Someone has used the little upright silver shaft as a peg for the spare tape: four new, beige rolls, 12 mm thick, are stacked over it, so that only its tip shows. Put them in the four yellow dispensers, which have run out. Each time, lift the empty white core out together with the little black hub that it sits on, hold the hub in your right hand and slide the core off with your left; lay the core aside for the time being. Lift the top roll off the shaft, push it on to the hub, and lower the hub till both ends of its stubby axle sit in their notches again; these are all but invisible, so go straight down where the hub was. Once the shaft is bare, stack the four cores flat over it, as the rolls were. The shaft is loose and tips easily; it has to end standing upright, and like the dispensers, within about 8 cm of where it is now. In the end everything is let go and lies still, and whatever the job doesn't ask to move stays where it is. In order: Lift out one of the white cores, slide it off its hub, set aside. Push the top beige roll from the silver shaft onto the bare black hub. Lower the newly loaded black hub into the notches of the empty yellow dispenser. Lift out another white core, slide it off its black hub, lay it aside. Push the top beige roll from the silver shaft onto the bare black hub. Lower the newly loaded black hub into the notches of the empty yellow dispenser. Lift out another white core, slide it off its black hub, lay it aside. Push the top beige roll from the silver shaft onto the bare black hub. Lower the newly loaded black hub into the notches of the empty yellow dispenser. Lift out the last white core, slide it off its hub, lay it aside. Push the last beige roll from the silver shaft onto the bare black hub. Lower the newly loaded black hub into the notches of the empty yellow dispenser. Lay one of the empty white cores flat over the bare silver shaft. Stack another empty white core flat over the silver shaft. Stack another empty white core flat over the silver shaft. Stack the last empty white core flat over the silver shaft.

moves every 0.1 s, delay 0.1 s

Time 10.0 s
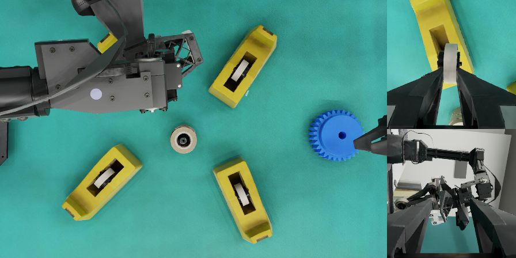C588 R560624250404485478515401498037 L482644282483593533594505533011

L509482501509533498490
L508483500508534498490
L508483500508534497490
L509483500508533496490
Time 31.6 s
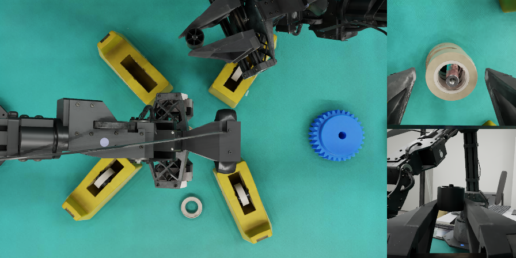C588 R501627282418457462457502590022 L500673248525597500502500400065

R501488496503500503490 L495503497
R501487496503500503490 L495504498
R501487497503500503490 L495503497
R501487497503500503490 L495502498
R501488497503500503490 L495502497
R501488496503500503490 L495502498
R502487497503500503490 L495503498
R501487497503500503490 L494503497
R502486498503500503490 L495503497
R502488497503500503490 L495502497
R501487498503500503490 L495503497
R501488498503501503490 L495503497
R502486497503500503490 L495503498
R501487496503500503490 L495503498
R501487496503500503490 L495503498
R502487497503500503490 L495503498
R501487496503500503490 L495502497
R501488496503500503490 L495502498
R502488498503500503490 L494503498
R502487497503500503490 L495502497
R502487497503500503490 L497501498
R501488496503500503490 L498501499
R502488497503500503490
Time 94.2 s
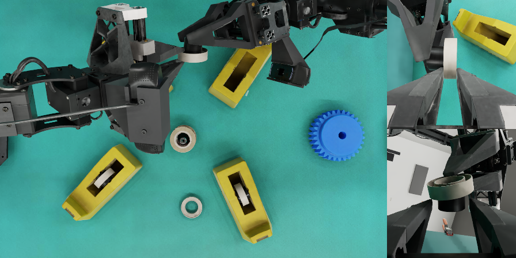C588 R500623286412472461538410477023 L500625278568563537503547412011

R498496497501499501477 L502496501
R498496496501500501479 L503495500
R498496496501499501479 L503495501
R498497495501499501479 L502495501
R498496496 L503496500
R498496495 L503495500
R498497496 L503495500
R498497496 L502495500
R498497496 L501499498
R499497496 L500501498500500500490
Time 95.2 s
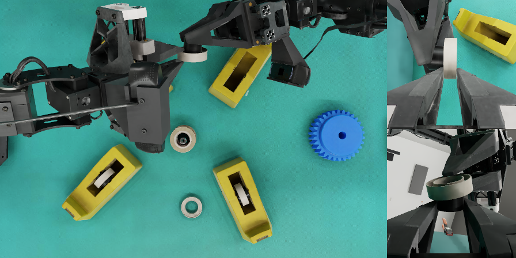C588 R500622286412472462538410477022 L500625278568563537504547412011

R498496496 L500502496
R498497495 L498505495
R498498495 L497506494
R498497496 L497505492
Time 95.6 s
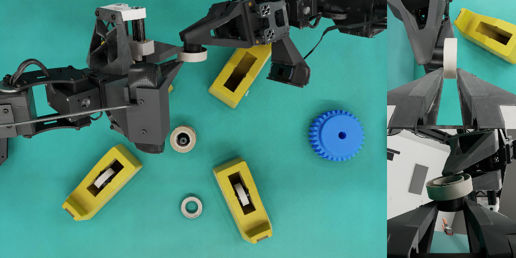C588 R499623286412472462538410477022 L500625278568563538504548412011

R498496496 L498505490
R499496496 L498506489
R499496497 L499504491
R498496497 L498504491
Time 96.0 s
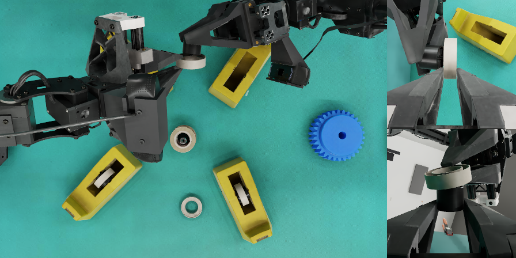C588 R499623286412472462538410477022 L500626276569563537504548412011

R499496497 L498504492
R499496496 L498504491
R498497495 L498504493
R499497496 L499503496
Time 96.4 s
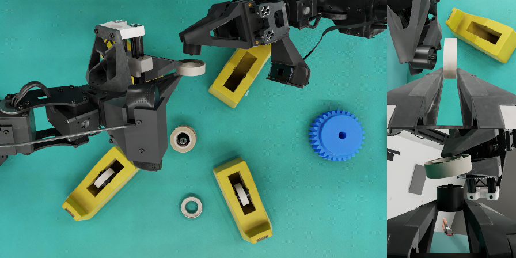C588 R499623286412472462538410477022 L500626274569563537504548412011

R499495497 L499502498
R499496496 L499502498
R499497496 L498503498
R499496496 L499502498
R499497496 L499503497
R498497497 L499503498
R499496496 L498504498
R499497497 L499503498
R499497496 L499503498
R499496497 L499502498
R498496497 L499502497
R498496496 L499502498
R499496496 L499503498
R499496496 L499503497
R498497497 L499502497
R498497497 L499503498
R499495496 L499502498
R499496496 L499502497
R499496497 L499503498
R498496496 L499503497
R499496495 L499502497
R498495497 L499503497
R499496497 L499503498
R499496496 L499508491500500502490
R499496496 L500514483
R499495497 L498522473501499504491
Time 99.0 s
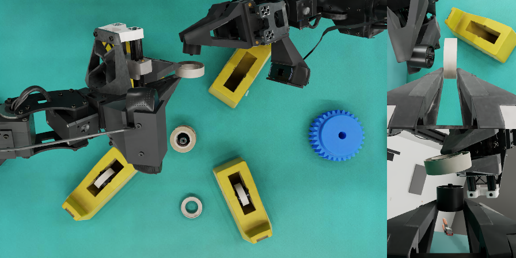C588 R499623286412472462538410477022 L500627272568562538505548412011

R498497497 L495529468503498506491
R499496496 L494531457507496508491
R498497496 L493532450509494509491
R497499494484491492490 L490535445511493511491
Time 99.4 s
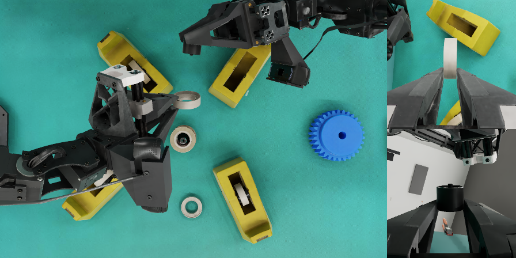C588 R499623286412472462538410477022 L497636259561565545506553415011

R497501493467484483490 L489535444511493511490
R497500491459479478490 L488536444511492512491
R496499490458478478490 L487537444511492511490
R496497489458478478490 L487535444511491511490
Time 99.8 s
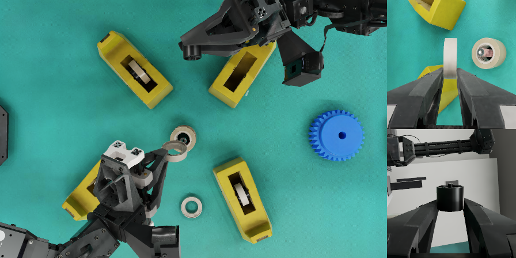C588 R498625283414474456514405529022 L492649240547566558505564423011

R496496489458478478490 L487536443510491511491
R497495489458478479490 L487538450510491510490
R496496489458478479490 L488540455509491509490
R496494487457478479490 L490540472506495506490
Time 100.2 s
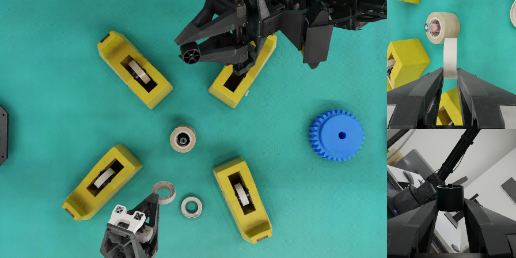C588 R498626280418471451477438575022 L487662222533564569503573432011

R496496487457478478490 L492538487504498503491
R496495488458478479490 L497530500
R496494489458478480490 L499523504
R497495490473486488490 L499514504
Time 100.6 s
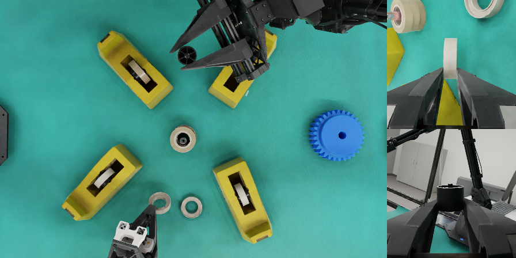C588 R498626276422465448446497584022 L486673219530564571502574433011

R498495494490494496490 L498507504
R498495495 L497503504
R499497496 L497502505
R499496496 L497502505
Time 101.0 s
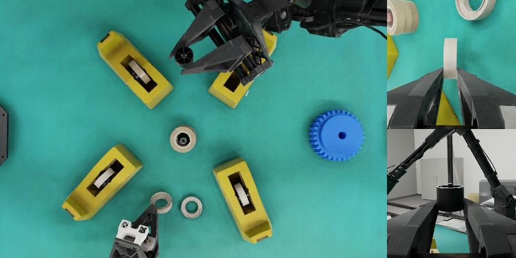C588 R498625275423463448442508581022 L486674219530564571502574433011

R499495496 L497502505
R499496496 L497502505
R498495496 L497502505
R499496496 L497502504
R499496496 L497502505
R499496497 L498502504
R499496496 L498501504
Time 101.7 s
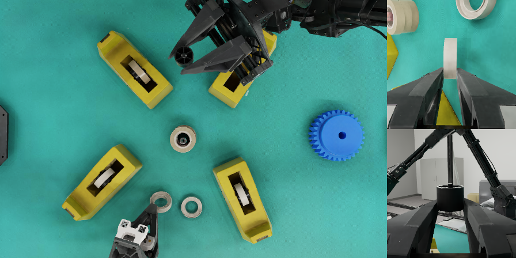C588 R498625275423463448442508581022 L486675219530563571502574433011

R499495496 L498501503
R499496496 L498501504
R499496496 L498501504
R499496497 L498501504
R499496496 L498501504
R499496497 L499500502
R499495497 L498501503
R499497498 L498502504
R499496498 L499500503
R500497497 L499500502
R499497497 L499500502
R499497498 L499500502
R500496497 L499501502
R499497497 L499500502500499500540
R499497498 L499500502501499500540
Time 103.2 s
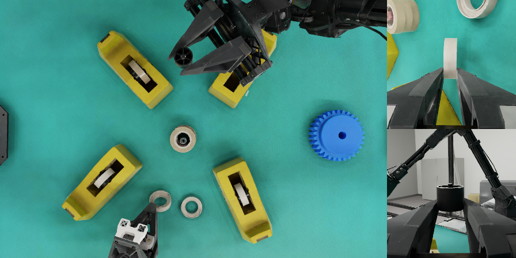C588 R498625274423463448442508581022 L486675219530563572502575433019

R499497498 L499500502501499500540
R500498498 L500500502500499500526
R500498498 L500501502500500500513
R500497498 L500500501500500500505
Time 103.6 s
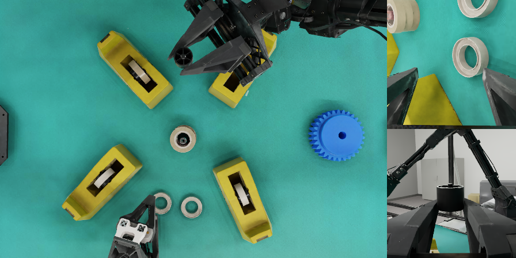C588 R498625274423463448442508581022 L486675220530563572503575433064

R500497498 L499500502
R500497498 L499500502
R500497498 L499500502
R500498498 L498490496500500499500
R500497498 L497480488
R500497497 L501476500491500499500
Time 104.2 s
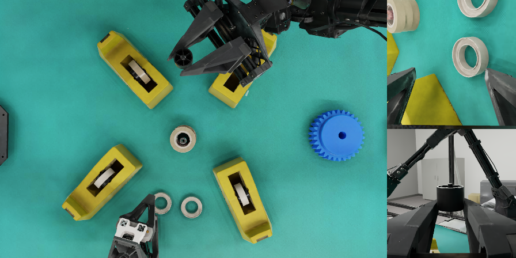C588 R498625274423463448442508581022 L485674220529562573502575434065

R500497499 L507474515482500500500
R500498499 L514477530474499500500
R500497499 L517483542470497501500
R500498500 L518485544468497500500
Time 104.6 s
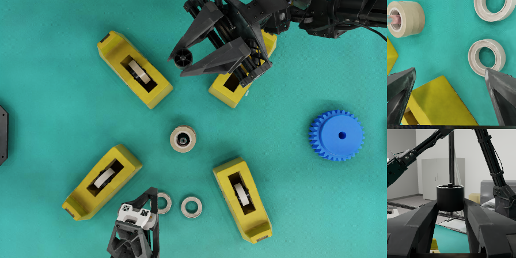C588 R497625274423463448442508581022 L488669226527580554501556417065

R500497500 L518485541467498499500
R500498499 L521483538467499498500
R500497500 L524480537467499497500
R500497499 L522486534471498498500
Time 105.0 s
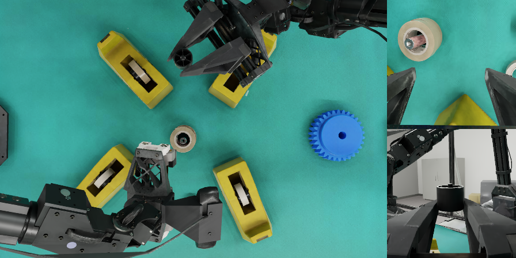C588 R497625274423463448442507581022 L495666239524595520500521402065

L521492529474497498500
R500498499 L515500518484498498500
R500498500 L509510511492499499500
R500498499 L505510502497500499500
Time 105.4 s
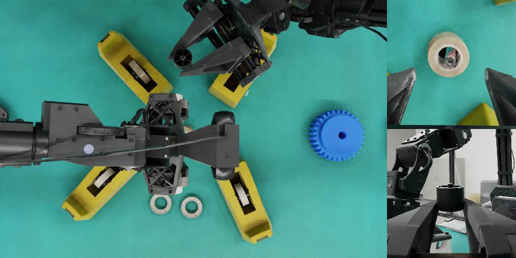C588 R497625274423463448441507581022 L498666249524597501503500400065

L504505498
L502502499
L501503498
L501503498
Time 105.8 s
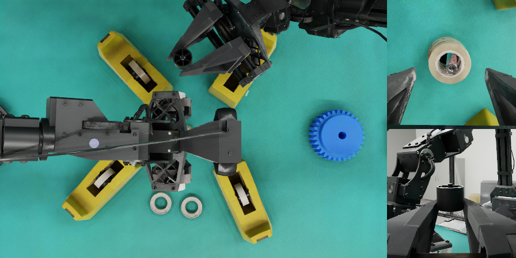C588 R497625274423463448441507581022 L499667248525597500503499400065

L501502498
L501502499
R500498499 L500502498
L500502499
L501502499
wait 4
L501502499
hold
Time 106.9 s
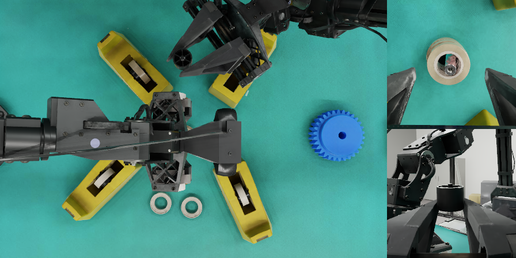C588 R497625274423463448441507581022 L499667248525597500503499400065

hold
hold
L501498500
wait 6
L499508501
L497517503500500501500
L496523503
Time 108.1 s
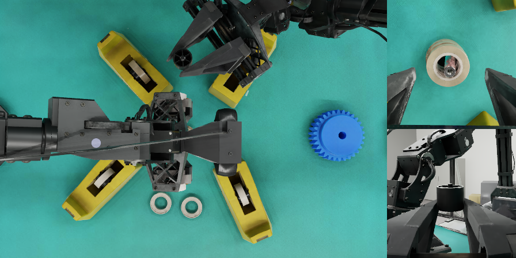C588 R497625274423463447441507581022 L500670248525597499502499400065

L495524503
L496519502
L496517500
L497511501
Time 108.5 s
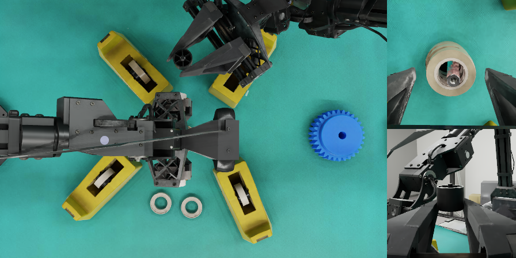C588 R497625274423463447441507581022 L499675249524597499502499400065

L497506500
L497504500
L496504500
L496504500
L496505500
L497504500
L496504500
L496503500
L496504500
L496503500
L497503500
L497502500
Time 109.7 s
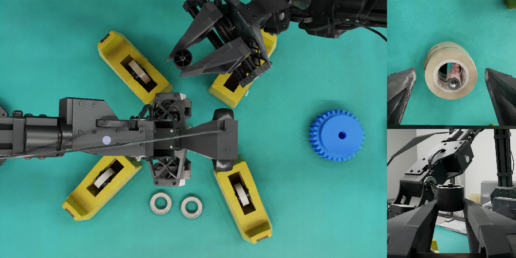C588 R497625274423463447441507581022 L499676249524597499502499400065

L499502501
L499502500
L498501500
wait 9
L500500498501501499460
L503498498501501497460
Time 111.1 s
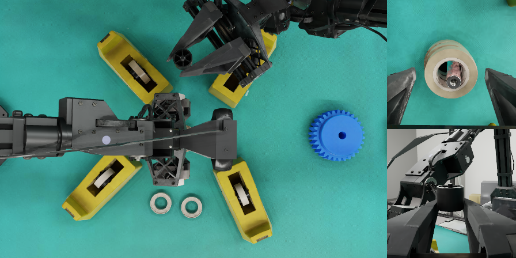C588 R497625274423463447441507581022 L498677249524597499502499400052

L502499497501500498460
L502498497501501498460
L500499498500500499460
L500499497500501500460
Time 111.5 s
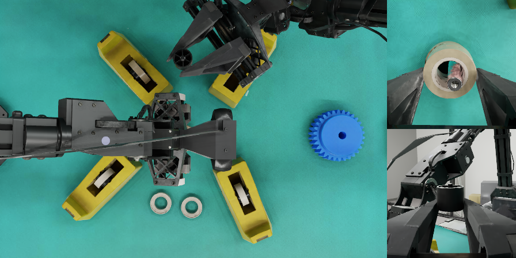C588 R497625274423463447441507581022 L499677249525597500503499400047

L503489496500500498490
L507476496500501497490
L506466496500501497490
L508456496500501496490
L490454498500500497490
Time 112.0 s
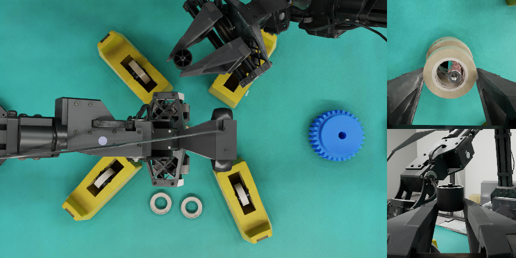C588 R497625274423463447441507581022 L498671249524597500503499400047

L473454499500500498490
L463450502500499498490
L459451504501498498490
L478439507501494494490
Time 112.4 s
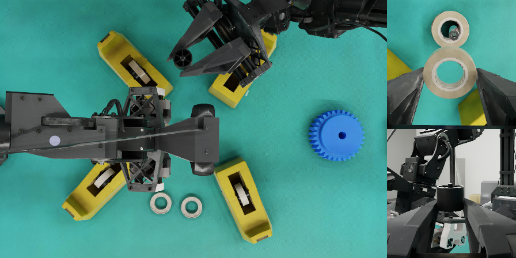C588 R497625274423463447441507581022 L488656249525597500503500400047

L495430510501491491490
L507425511501489489490
L510423512501489488490
L511426515501489489490
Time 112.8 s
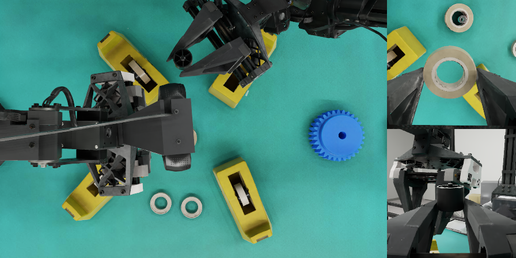C588 R497625274423463447441507581022 L488631253534594505516499401047

L513427520501488489490
L520444532501491492490
L527458542501495495490
L529480545501497498490
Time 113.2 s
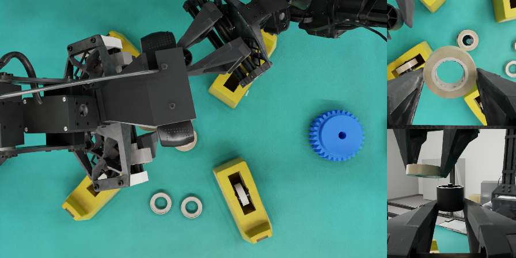C588 R497625274423463447441507581022 L493615262540591509524499403047

L527492542
L521498531
L517499523
L512496513
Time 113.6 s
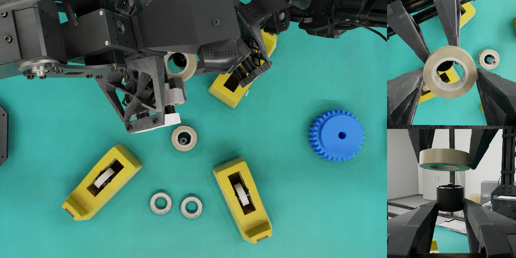C588 R497625274423463447441507581022 L500615275539591510526499403047

L508495505
L506493502
L504494500
L504494500
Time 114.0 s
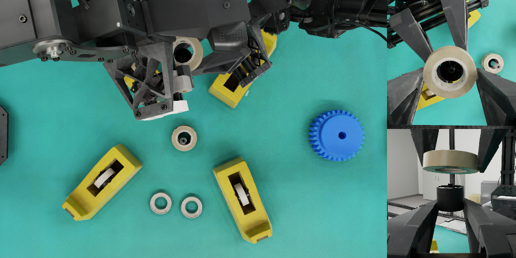C588 R497625274423463447441507581022 L501615276539591510526499403047

L504495500
L504494500
L504494501
L504495501
L504495500
L504495500
L503496500
L503495501
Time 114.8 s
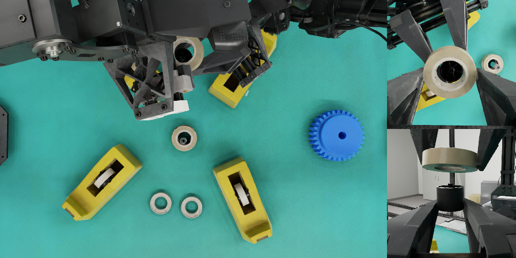C588 R497625274423463447441507581022 L501615276540591510526499403047

L503496500
L503497500
L503497500
L503496500
L503496501
L502497501
L503497500
L503496500
L503495500
L503497500
L503497500
L503496499
L500498499
L499499497
L496501495
L494502494
L493500494
L495500494
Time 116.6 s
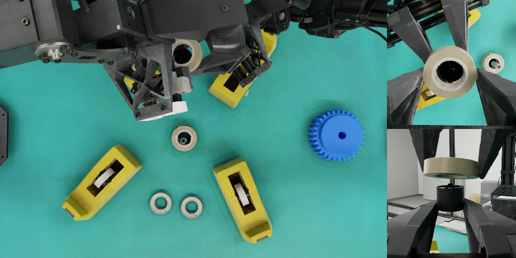C588 R497625274423463447441507581022 L500617276539591510526499403047

L497501496
L498501495
L499501496
L498502496
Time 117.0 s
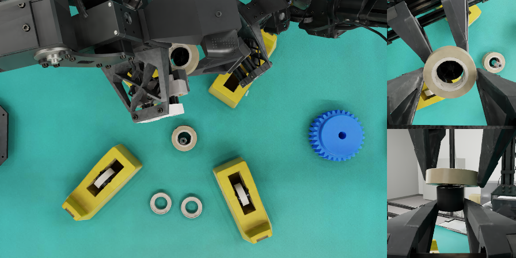C588 R497625274423463447441507581022 L500619275540591510526499403047

L498501496
L501499498
L505499499
L506498500
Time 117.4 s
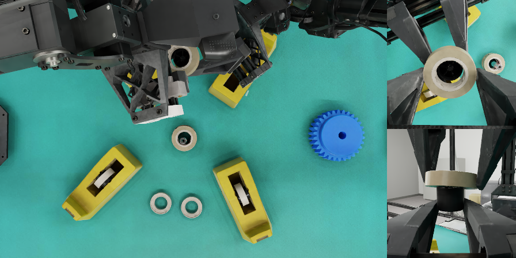C588 R497625274423463447441507581022 L500619275541591510526499403047

L507501498499500500490
L507499499499500501490
L506499498499501504490
L505500499498500507490
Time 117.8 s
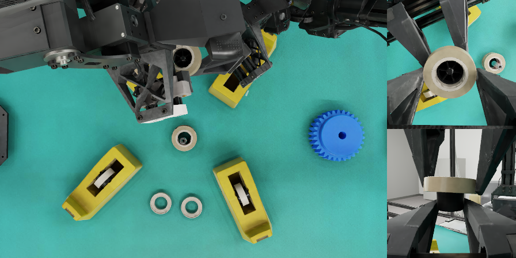C588 R498625274424463447441507581022 L500620275537592509526499403047

L504501499498500509490
L503502498497500510490
L502504498498500507490
L501504497499500504490
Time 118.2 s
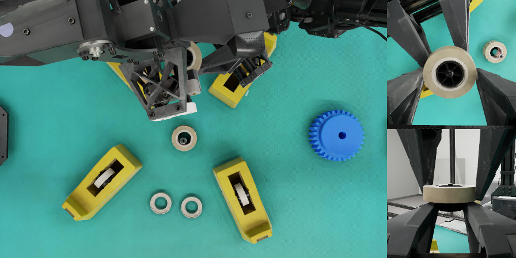C588 R497625274423463448441507581022 L500623275525596506526499403047

L500503498
L500505497499500502490
L500506497
L499507497
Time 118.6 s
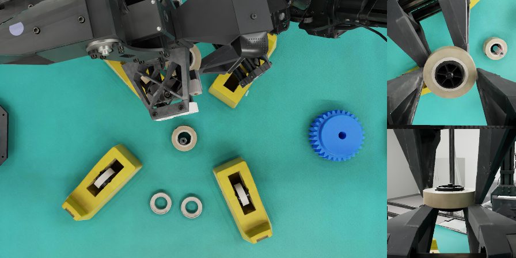C588 R497625274423463447441507581022 L500623275525597506526499403047

L500508497500500501490
L499511499
R499498501 L499513498
R500498501 L500500500500500500490
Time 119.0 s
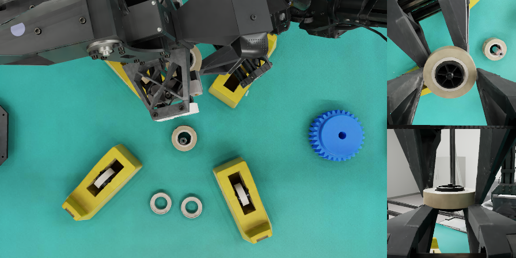C588 R498625274423464447441507581022 L500623275526596506526499403047

R500498501 L500500500500500500490
R500498501
R499497501
R500497501 L500499501500500500516
L500500500500500500516
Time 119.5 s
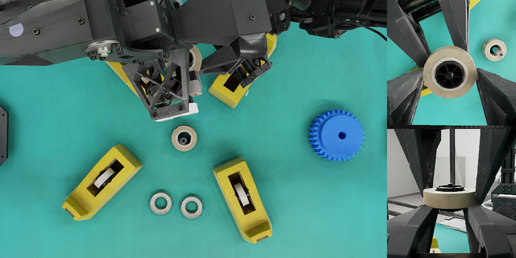C588 R498625274423464447441507581022 L500623275526596506526499403048

R499497500 L500500501500500500514
hold
hold
hold
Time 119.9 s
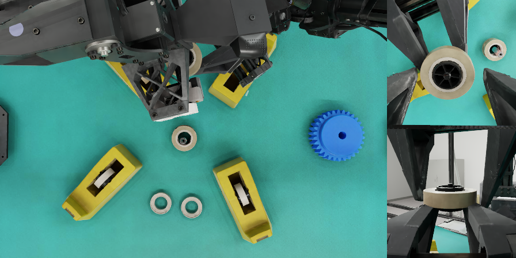C588 R497624274423463448442507581022 L500623275526596506526499403062

hold
L498490501502500496500
L497478500503501492500
L494470499503501489500
L491469495503502488500
R501503500511505507490 L488481493505501481500
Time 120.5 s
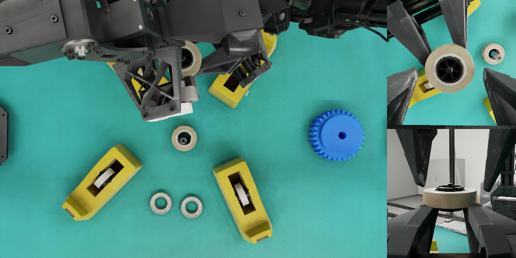C588 R497624274423463448441507581022 L499617275534594508524499403062

R502504500522511515490 L485491490506500474500
R502505499535517525490 L486499487506501470500
R502505499543522531490 L487504485506501470500
R502504501546524534490 L498513490504501481500
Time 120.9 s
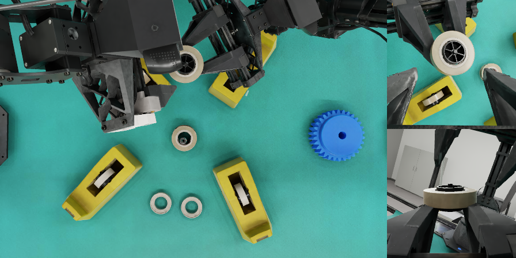C588 R496625274424463447463458583022 L495616273562577514524498403062

R502503501546524534490 L508518495502501492500
R502504500546524534490 L511516499
R501504500546525534490 L511514500
R501505500538520528490 L508509499
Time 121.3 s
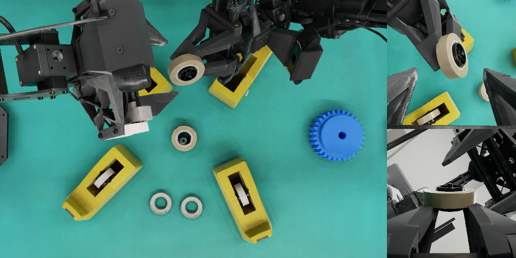C588 R496625276425462446516411542022 L498620273567572515524498403062

R501506501530516522490 L504507498
R501504500516509512490 L503504497
R502504502506504504490 L502505496
R502504500 L502504497
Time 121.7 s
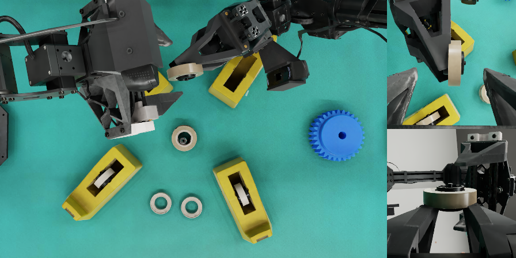C588 R496624277426461445538408513022 L499621273567573515524498403062

R501504501 L502503498
R501505501 L502504497
R501505501 L501504498
R501503501 L501504497
R501505500 L501504498
R502504501 L502503497
R501504500 L501504497
R501503502 L502504497
R501504500 L501503497
R502504500 L502503498
R501504500 L502503498
R501504500 L501504498
R501503500 L501504497
R501503501 L502503497
R501503500 L502503498
R501504501 L501504498
R501503501 L501504497
R501502500 L502504497
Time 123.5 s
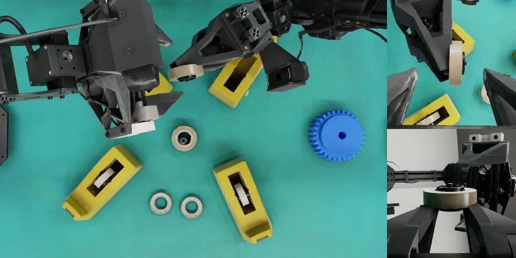C588 R496625277425462446537408513022 L499621273567572515524498403062

R500503501 L501503497
R500502501 L502504497
L501504497
R500502502 L501504498
R500502502 L504504497500502500460
L507505496500503500460
L506504497500502500460
R500502500 L504503498500501500471
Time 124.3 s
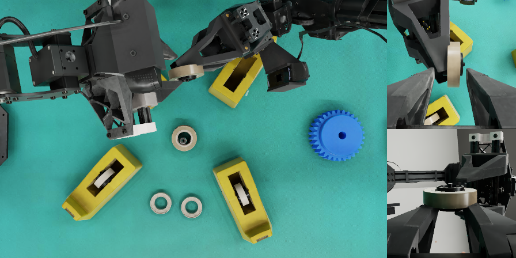C588 R496625277425462446537408513022 L500622272567573514522498402014

L503500498500501499484
R500501498 L503499498500501499489
L502501499500501500489
L502501500500500500490
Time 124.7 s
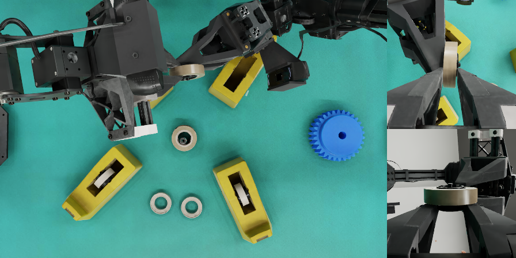C588 R496625277425462446537408513022 L500622272568572513521498402012

L503501500
L503501500
L502501500
L502500500
L503499500
L502501500
L502501500
L502501500
L502500500
L502500499
hold
L502500500
L502499500
hold
L502499500
L502501499
L502500500
L502499500
L502500499
L502499500
L502501499
R500500500500500500516 L502500500
R500500500499500500516
R499500501500500500513
